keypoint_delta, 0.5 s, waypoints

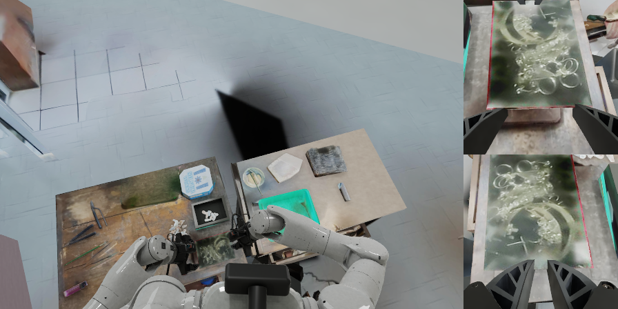R 31 1202 258, -47 87 -11, -22 0 97, 13. L -123 1201 211, 47 87 11, 23 0 -97, 79. Camera 1241, 2 88 48, 100 -2 0

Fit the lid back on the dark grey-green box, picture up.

R498485497496497503497497494 L503485499500498505503498496
